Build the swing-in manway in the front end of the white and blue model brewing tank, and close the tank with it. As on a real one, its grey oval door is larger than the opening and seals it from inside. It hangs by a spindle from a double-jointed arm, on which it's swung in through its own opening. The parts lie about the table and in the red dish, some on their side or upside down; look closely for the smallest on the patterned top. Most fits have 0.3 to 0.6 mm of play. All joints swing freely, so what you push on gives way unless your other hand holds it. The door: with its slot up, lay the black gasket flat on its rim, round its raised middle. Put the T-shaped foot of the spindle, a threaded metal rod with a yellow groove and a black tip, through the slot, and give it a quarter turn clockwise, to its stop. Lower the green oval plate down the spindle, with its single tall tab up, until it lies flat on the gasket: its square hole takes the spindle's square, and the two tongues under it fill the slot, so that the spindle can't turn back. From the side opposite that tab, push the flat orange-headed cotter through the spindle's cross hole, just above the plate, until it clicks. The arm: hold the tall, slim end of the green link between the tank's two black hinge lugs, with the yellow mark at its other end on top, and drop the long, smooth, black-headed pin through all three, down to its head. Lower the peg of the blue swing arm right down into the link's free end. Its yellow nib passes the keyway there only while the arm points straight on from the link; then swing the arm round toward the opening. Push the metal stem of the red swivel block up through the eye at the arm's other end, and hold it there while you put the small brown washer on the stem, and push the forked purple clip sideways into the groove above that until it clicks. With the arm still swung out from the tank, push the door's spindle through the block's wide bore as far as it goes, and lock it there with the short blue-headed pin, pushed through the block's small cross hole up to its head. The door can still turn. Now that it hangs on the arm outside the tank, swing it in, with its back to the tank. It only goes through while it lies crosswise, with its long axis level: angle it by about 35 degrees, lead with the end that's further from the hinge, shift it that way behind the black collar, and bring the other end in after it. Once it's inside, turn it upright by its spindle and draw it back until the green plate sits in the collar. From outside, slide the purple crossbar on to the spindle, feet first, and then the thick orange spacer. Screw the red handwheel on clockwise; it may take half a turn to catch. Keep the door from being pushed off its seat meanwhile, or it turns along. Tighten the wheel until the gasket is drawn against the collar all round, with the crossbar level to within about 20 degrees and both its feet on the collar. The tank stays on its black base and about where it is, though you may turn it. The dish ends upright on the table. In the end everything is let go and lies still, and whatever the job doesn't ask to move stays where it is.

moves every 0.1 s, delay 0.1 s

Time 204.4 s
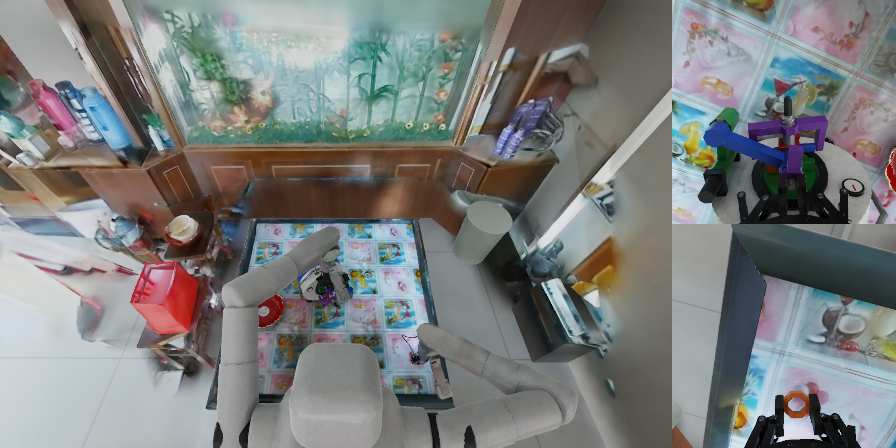C551 R578800334513599507404515475024e628709284 L493768391502600500409502458010e443678334

R447496542522492506490
R443496537521492509490
R440495532521492511490
R438495528520492511490
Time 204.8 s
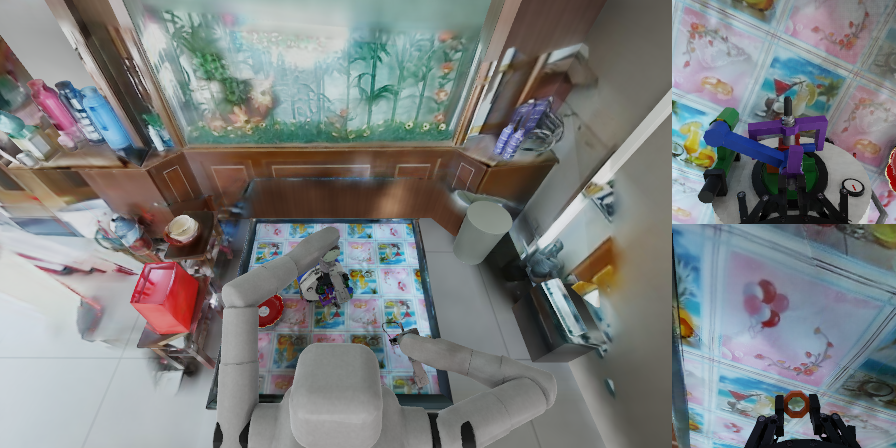C551 R559798354503591542406517471024e624716293 L493768391502600500409502458010e443678334

R436495522519492512490
R435495520519493513490
R438493515519494514490
R438491511518493515490
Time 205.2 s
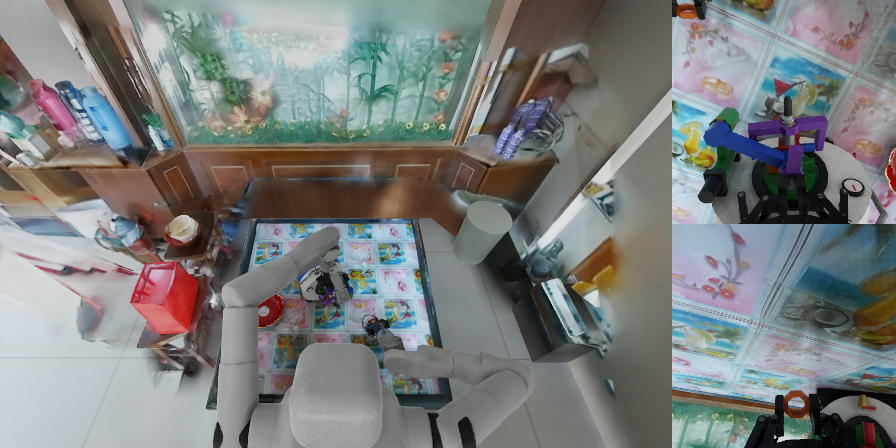C551 R534793367485571569407512467024e617725299 L493768391502600500409502458010e443678334

R447491506516494513490
R454490504515495512490
R463490501512496511490
R469490499511496509490e487519499
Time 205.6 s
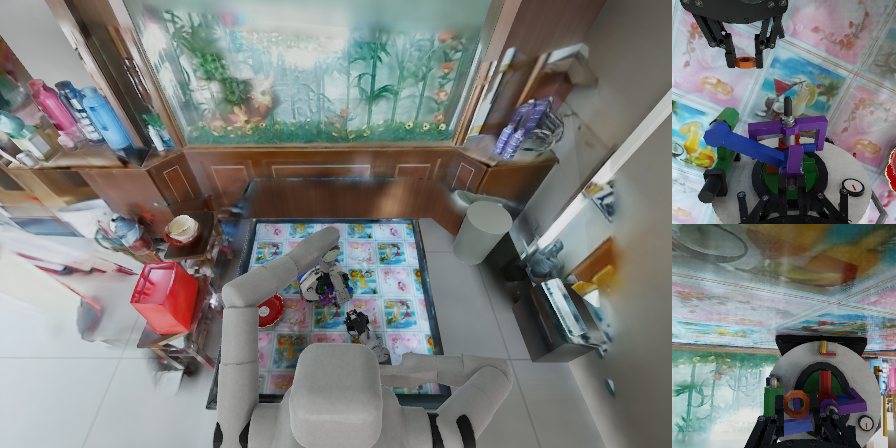C551 R514787373468547583408505462024e610734303 L493768391502600500409502458010e443678334

R475491500509497507490e489517498
R479494499507498507490
R485495500505498505490
R489499499503499503490
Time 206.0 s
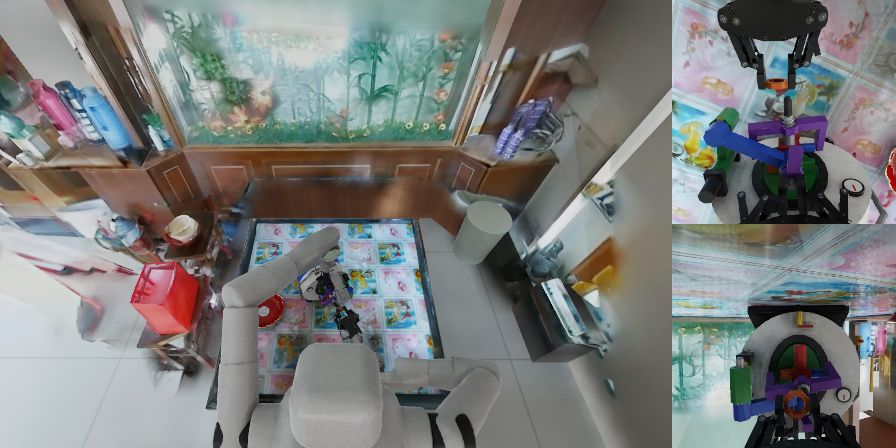C551 R505783374461531587409501459024e606740303 L493768391502600500409502458010e443678334

R495499499
R498501498
hold
hold
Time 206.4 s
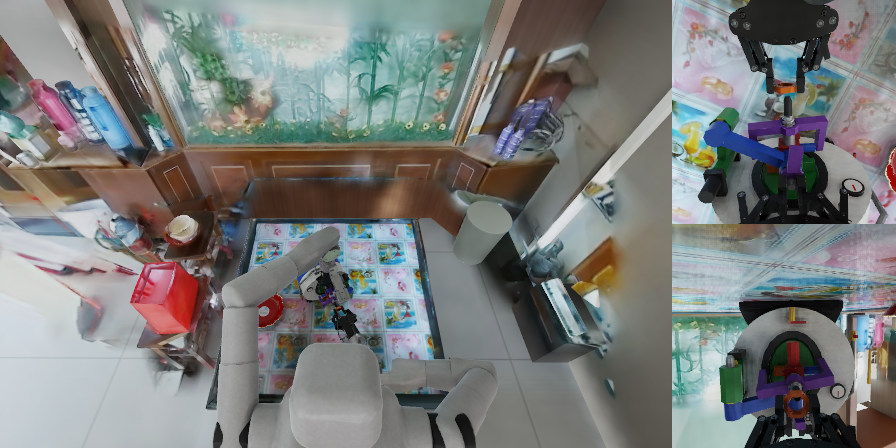C551 R503782374460529587409500459024e604741304 L493768391502600500409502458010e443678334

R498501501497499499490
R497500503495499497490
R496495507
R495495507
R496498507
